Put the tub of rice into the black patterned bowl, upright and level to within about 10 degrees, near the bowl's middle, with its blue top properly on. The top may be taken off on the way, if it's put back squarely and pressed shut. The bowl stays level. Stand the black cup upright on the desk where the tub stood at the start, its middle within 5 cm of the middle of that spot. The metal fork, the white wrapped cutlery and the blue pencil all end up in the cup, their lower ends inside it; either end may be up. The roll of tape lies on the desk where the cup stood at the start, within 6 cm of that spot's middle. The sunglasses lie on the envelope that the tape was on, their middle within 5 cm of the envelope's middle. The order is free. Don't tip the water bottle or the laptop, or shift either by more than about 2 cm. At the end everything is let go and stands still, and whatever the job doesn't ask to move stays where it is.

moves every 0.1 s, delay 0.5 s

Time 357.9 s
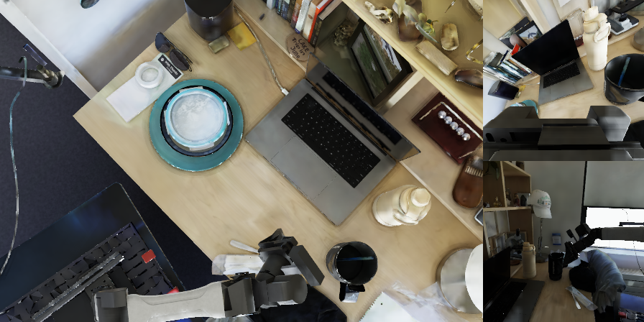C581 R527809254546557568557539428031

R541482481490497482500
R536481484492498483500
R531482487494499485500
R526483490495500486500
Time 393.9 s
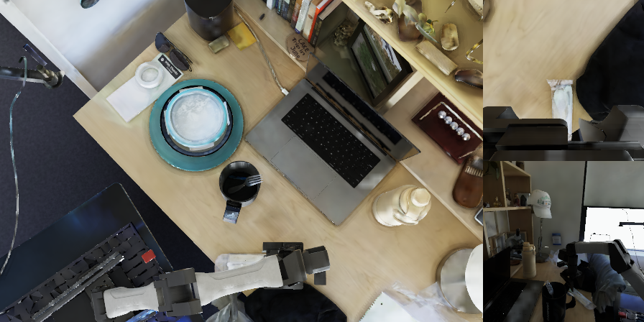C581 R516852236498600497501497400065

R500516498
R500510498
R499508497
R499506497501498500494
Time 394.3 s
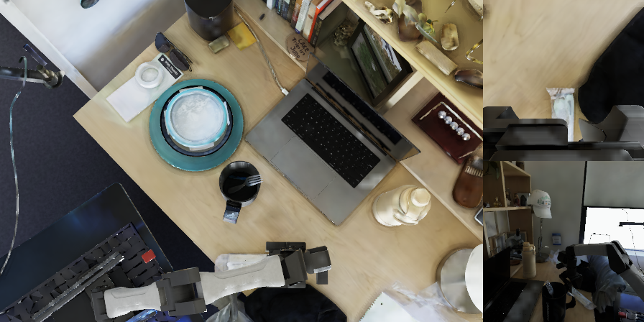C581 R519857236501600498501498400065

R498506497501498500494
R498506497500498500495
R497505495
R498505495
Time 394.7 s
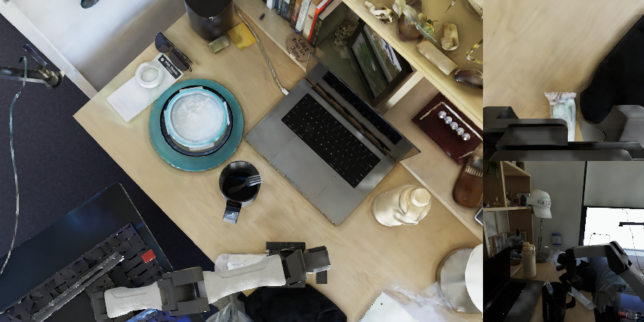C581 R519860236501600498501498400065

R497505495
R497505495
R498505495499499501460
R498505495499499501460
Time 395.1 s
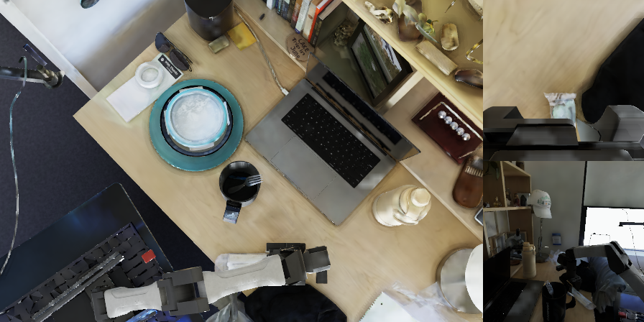C581 R519860237501600499501499400057

R498505496499499502460
R498505496499499502460
R498505496499499501460
R498500497
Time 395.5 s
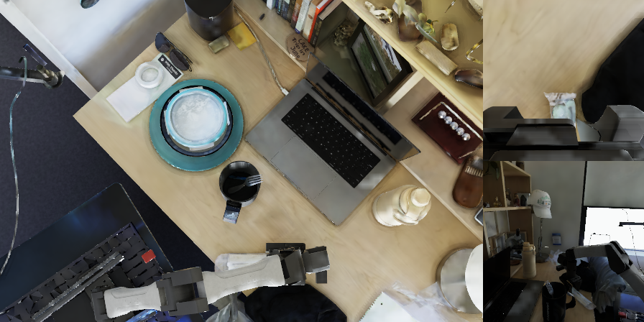C581 R519860237502600499501499400053

R498494497
R497483497499500500490
R496472497499500498490
R494460497499500494490
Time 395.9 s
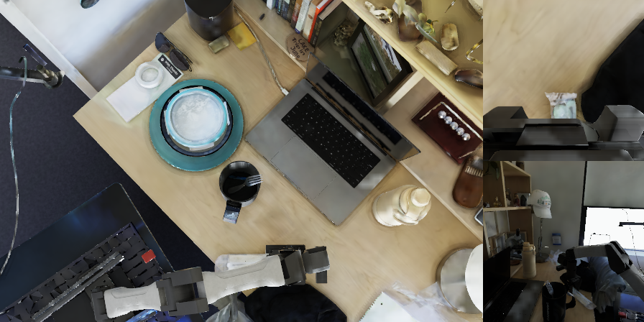C581 R519860236502600499502499400049

R493449497500500489490
R495442501501500486490
R502440506502500482490
R508451508503500483490
R506464508503501487490
R505475508502501491490
R504480508502501493490
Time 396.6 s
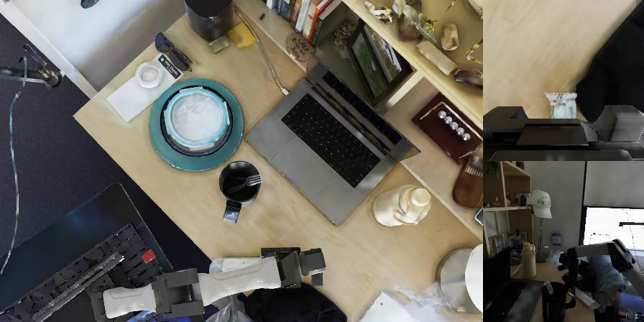C581 R515856234501600496503496400049

R504479508503501494490
R505478509503501494490
R505478509503501494490
R505478510503501494490
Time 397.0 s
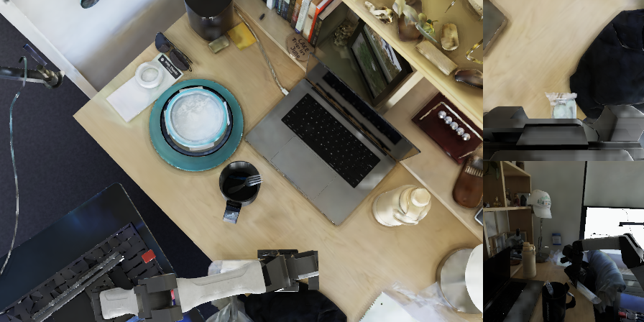C581 R515847233512599496502496400049

R505478509503500494490
R504481508503500495490
R503487507502500496490
R500496505
R499502502
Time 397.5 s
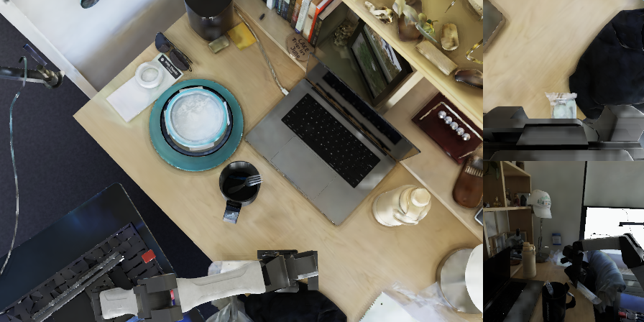C581 R515847232513599496502495400048

R499505501
R499505500
R499504500
R499504499
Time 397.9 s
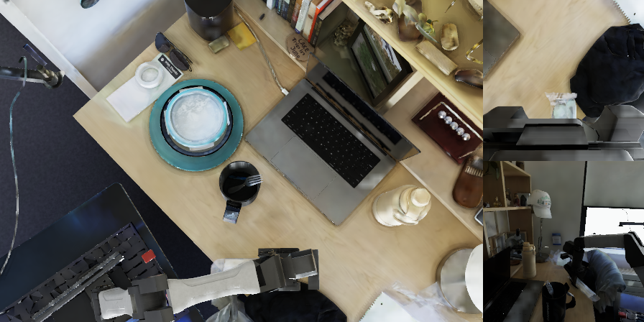C581 R517841234519598497502497400048

R499504499
R499504499
R499504499
R499504499
R499504499
R499500499500499499490
R499495499500498497490
R500483500501494491490
R501468500502491485490
R504445502503486475490
R508428505505483467490
R509419512506481462490
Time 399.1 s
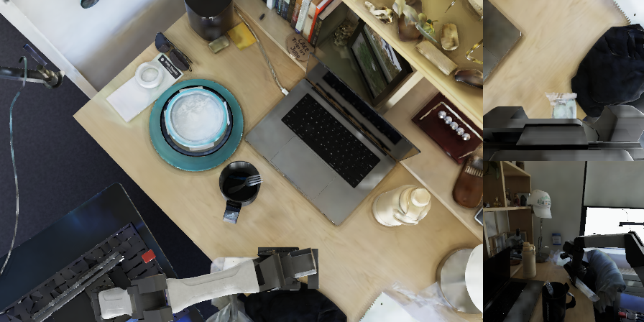C581 R516841235519598498502497400048

R508418519507481461490
R506419528507483462490
R503421535508485464490
R500420538509487465490
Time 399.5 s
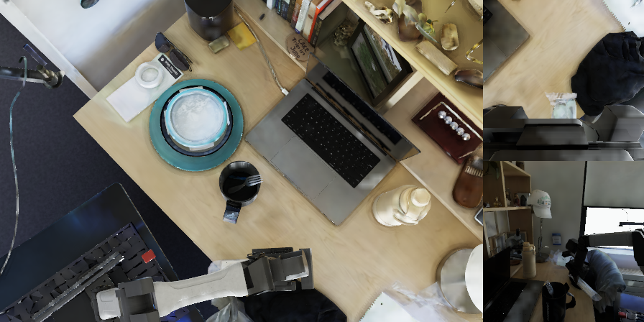C581 R514835234529596501508499400048

R498419538510488465490
R496421539511489466490
R495423540511489466490
R492432547512488468490
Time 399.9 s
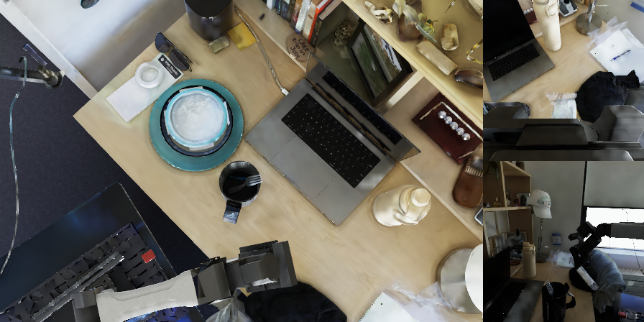C581 R514810239560578515524501403048

R490439551512487470490
R488453557511486474490
R486462562511485477490
R487471556510486481490
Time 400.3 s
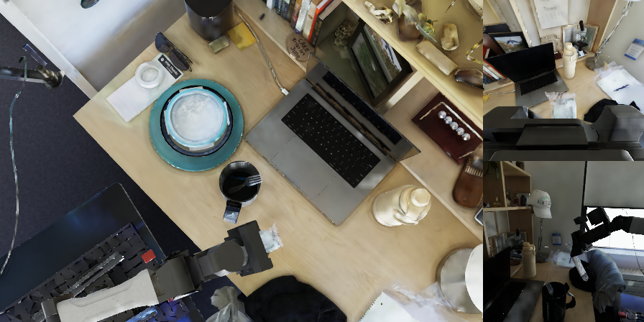C581 R512788252579553532537501407048

R488476548509489483490
R494480532507493486490
R498485523505495489490
R502491512503498493490
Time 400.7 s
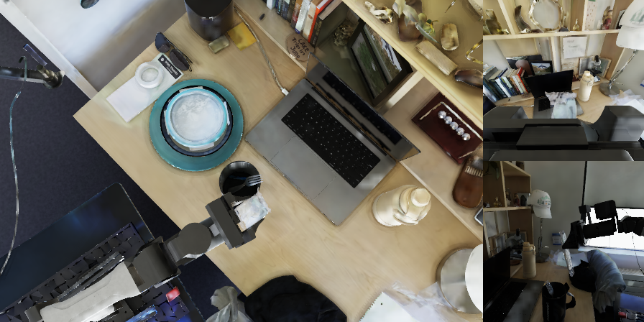C581 R508773271582527550552501415048

R503495505501500495490
R502498502500500496490
R502500501
R501505501
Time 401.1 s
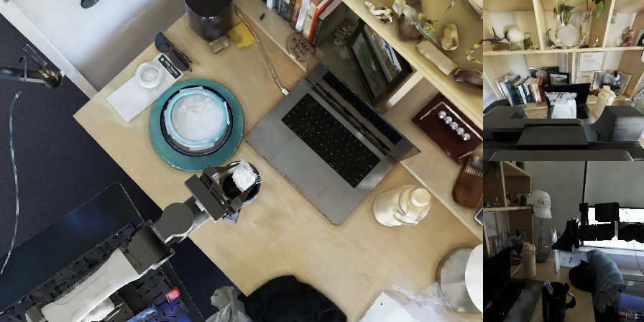C581 R503768286577512563563501423048

R501510501
R500520500
R499526499
R498530498
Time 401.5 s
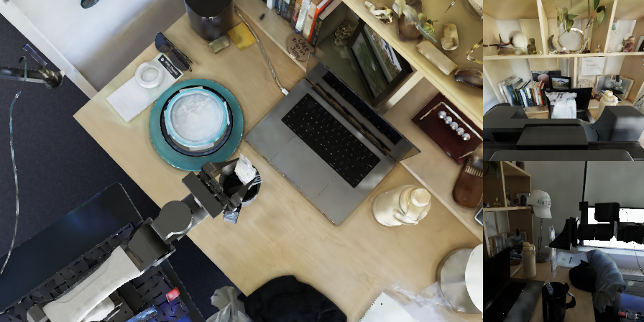C581 R503766288576508564564500423048

R496528497502501497490
R494522494503501496490
R493517492504501496490
R494517492505500497490
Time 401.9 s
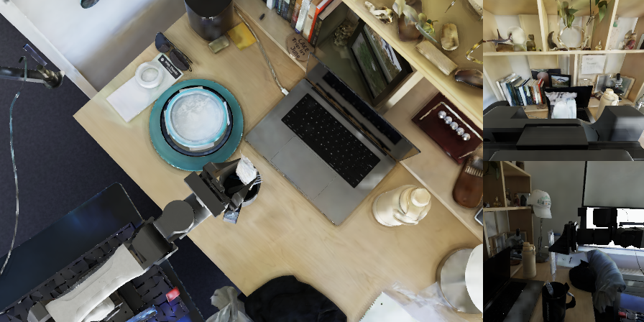C581 R504772288576509564564499423048

R497519493505501498490
R503523497505501500490
R507526501504501502490
R510526504504501503490
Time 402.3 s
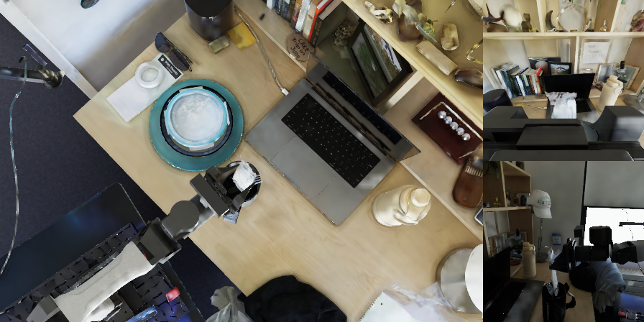C581 R503790288576515564564499423048

R511530504503501504490
R507525501503501502490
R504517500503501500490
R503505499504501499490
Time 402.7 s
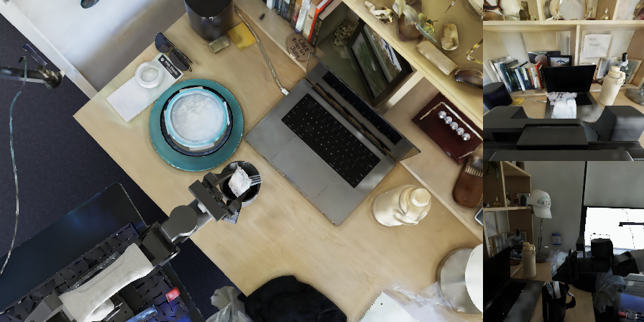C581 R501801286575517564564501424048

R504497499504501498490
R504494499503501498522
R503496498503501499522
R503498498502501500522
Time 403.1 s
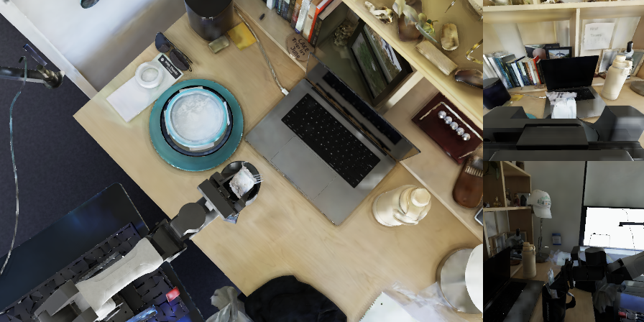C581 R503811288575520563564503423048

R502499498
R502501497
R501501498
R500502499
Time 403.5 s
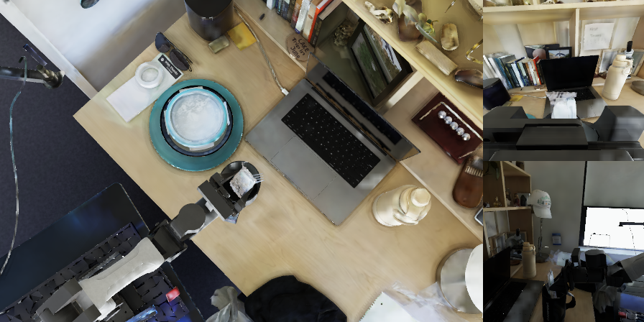C581 R503812288575518564564504423058

R499502500
R499502500
hold
hold
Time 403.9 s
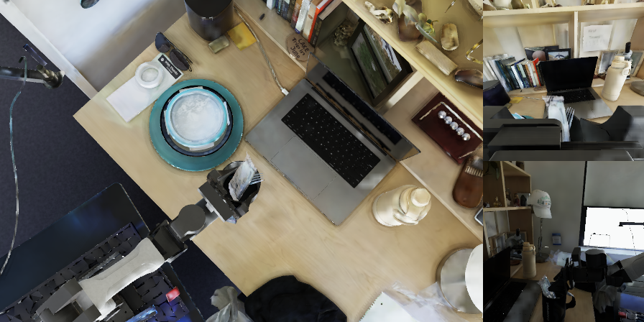C581 R504811288576517563564505423071

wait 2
R498494498
R495488496
R491474493
R486461489
R478457497497497501500
R473459506495494502500
R462481524487489507500
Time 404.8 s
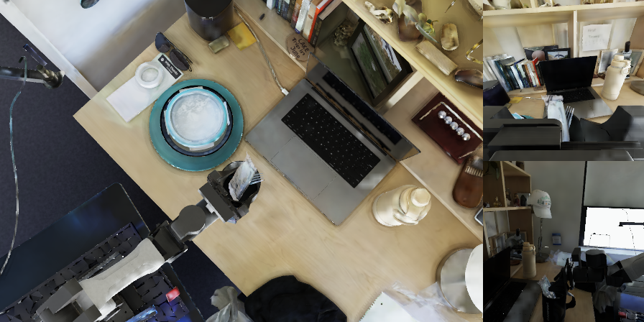C581 R504812288576517563563505423071

R448506539479484513500
R439525547472481516500
R438536547468480517500
R439543544467482516500
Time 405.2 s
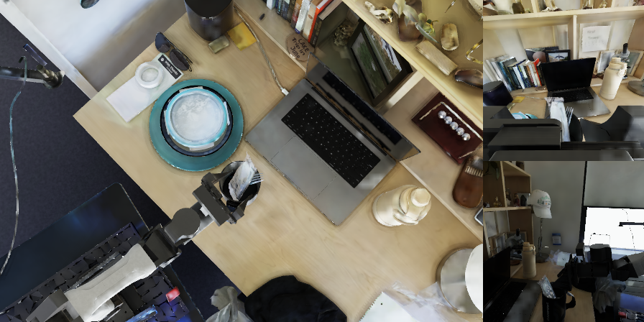C581 R500804285575519563564505423071

R440544541468483514500
R441541540473484511495
R443538540477484508495
R446536542482486505491
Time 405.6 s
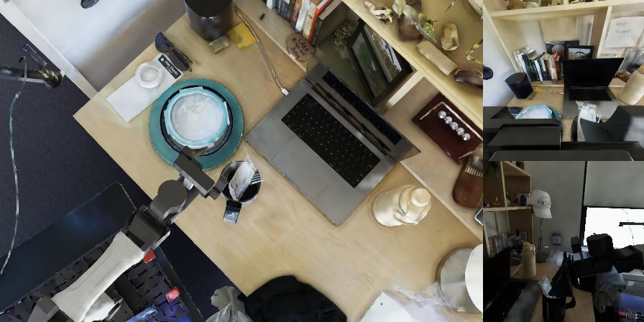C581 R484800301559534573577503437071

R448533545486487503495
R450532548491488501489
R452530551495489500500
R454528552497490499489
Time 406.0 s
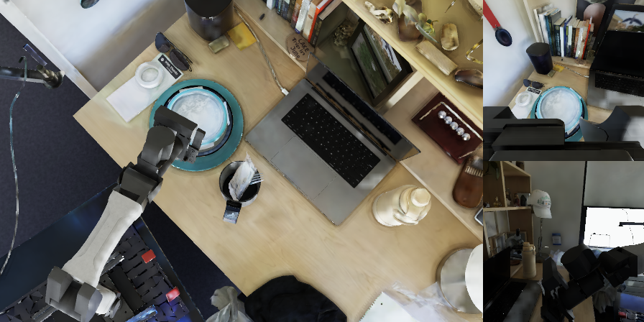C581 R464813320536561571589500455066

R456526555499491499500
R463519549501493498492
R469514542502494498500
R480506529502496498500
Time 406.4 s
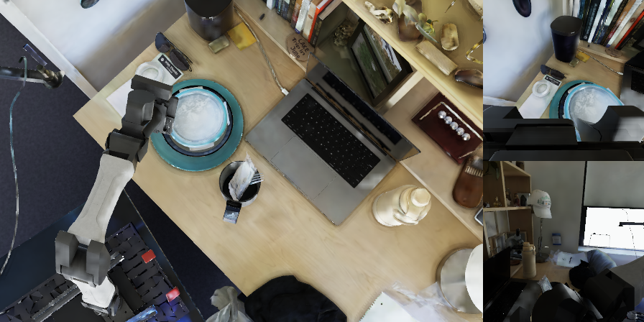C581 R446827335521572566596499471053

R489499522502498498500
R496494513
R499493507
R499494503
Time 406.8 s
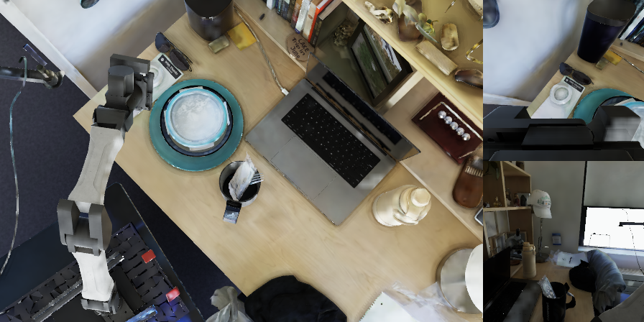C581 R431839351512575565599499483043

R499496502
R499496502
R499496502
R498496501
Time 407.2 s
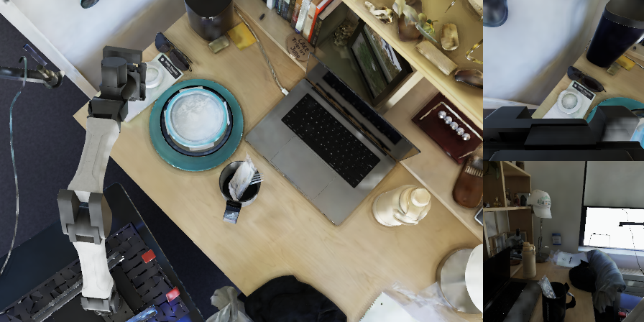C581 R427842357510574567599499486042

R498499500
R498502499
R500502499
hold
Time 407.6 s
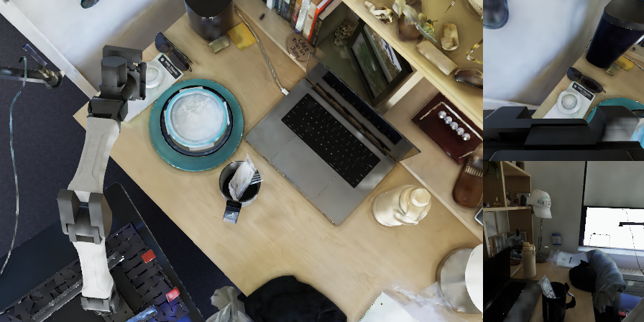C581 R427841358511573567599499486042

hold
hold
hold
hold
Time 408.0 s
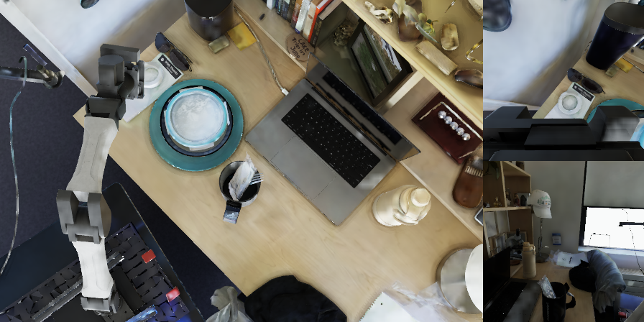C581 R426840358511573567599498486042

R500501504
R500504507
R500511514
R499518519
R498522521499499500500
R496523519
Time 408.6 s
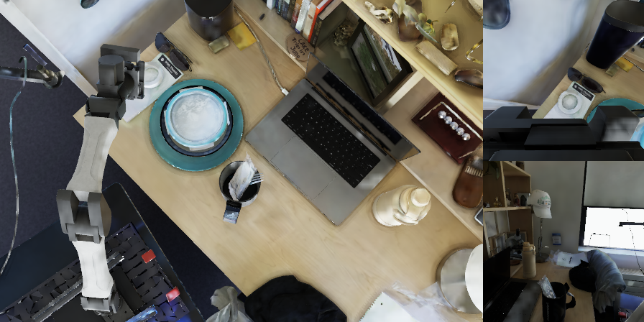C581 R426840358511574567599498486042

R495523514
R495522510
R496522505
R497523504
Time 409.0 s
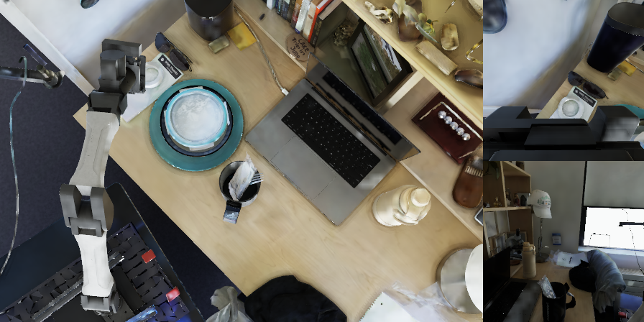C581 R427843363512572568599498485042

R498519504
R498518505
R498514503
R498512501
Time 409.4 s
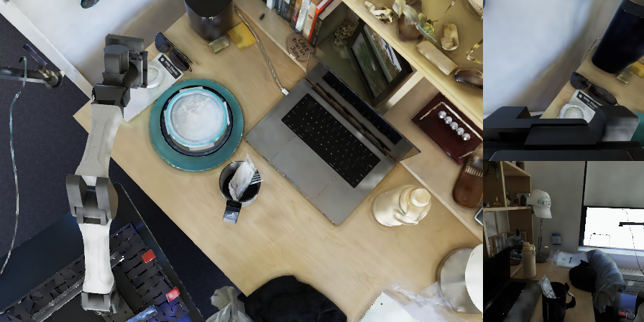C581 R427851368511574567599498486042

R498511500500499500460
R498510500500499501460
R497510499500499501472
R497511499500499501489
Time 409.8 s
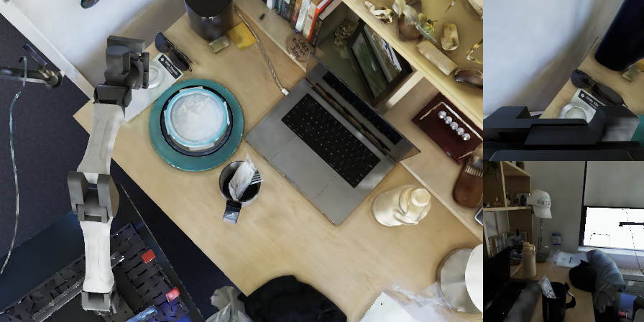C581 R427855369511574567599498486042

R498510498499499501489
R498510495497499501489
R498505493496500501490
R498499493496500500490
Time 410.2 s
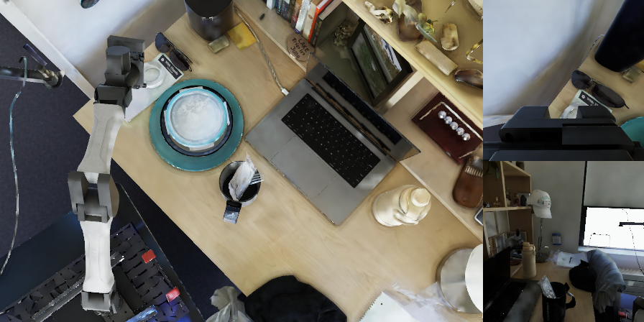C581 R427855370511573568599498486012

R498487493496500500490
R498475493496500500490
R498465493497500501490
R498455498
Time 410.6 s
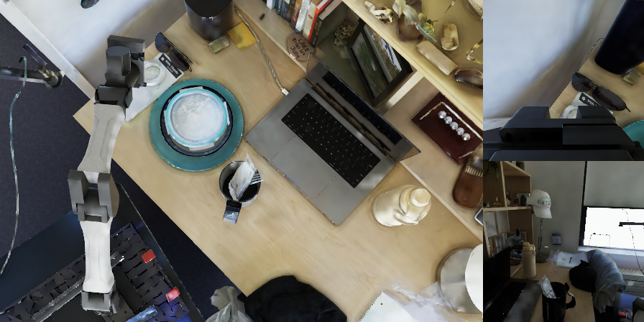C581 R427855371511571570599498486011

R499456502
R499460503
R499472502
R499482500
R499489500
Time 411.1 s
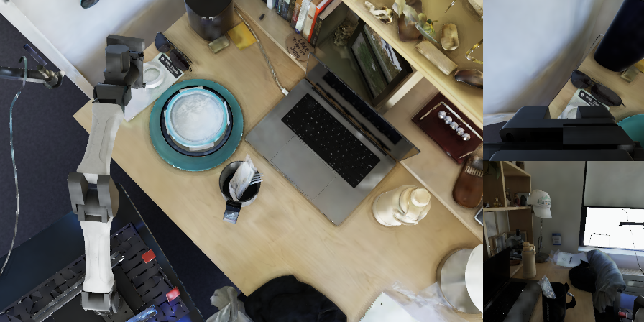C581 R427852369511574566599498486011

R499489502
R499486503
R499482505504499500490
R499480507505499500490
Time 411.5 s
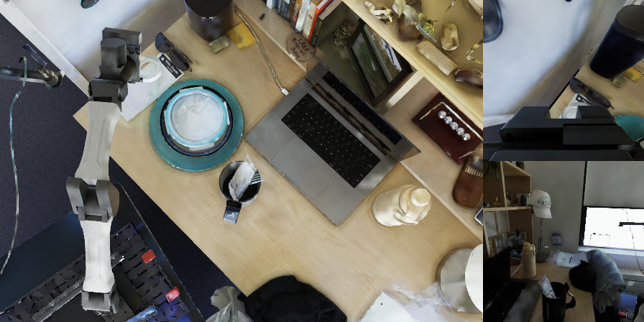C581 R427843369511573567599498486011

R499480507505499500490
R500482507505500500490
R500488504
R500495501
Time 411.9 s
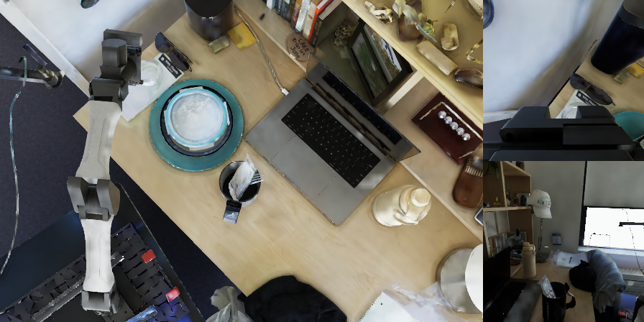C581 R426845368511576564599497486011

R500496501
R500496501
R500496501
R500497501
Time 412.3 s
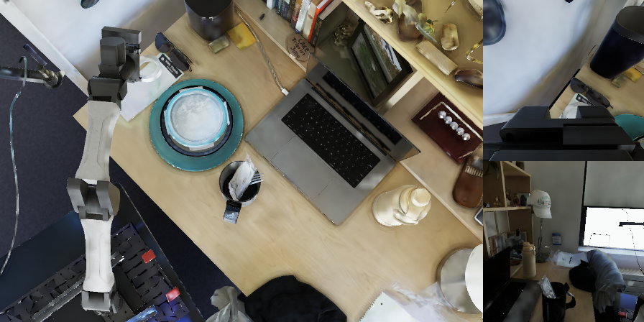C581 R426841369511574567599498486011

R500497501
R500497501
R500497501
R500497500
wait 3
R500494498
R500489497
R499478494
